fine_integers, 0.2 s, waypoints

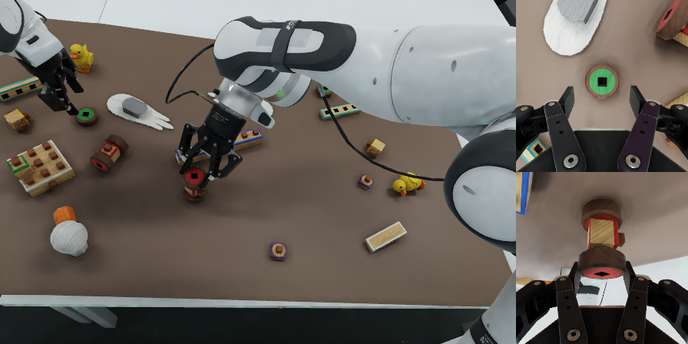R 379 39 80, -58 41 -70, -58 -81 1, 51. L 572 328 66, 3 -25 -97, -100 -8 -1, 67. Camera 8 11 714, 52 -15 -84, -2 -99 16
37924,3853,8009,-25748,8356,10767,5148,57156,32787,6571,21768,-20158,2855,6747

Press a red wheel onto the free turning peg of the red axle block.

37964,3863,7998,-25749,8328,10741,1167,57154,32779,6580,21784,-20150,2858,6777
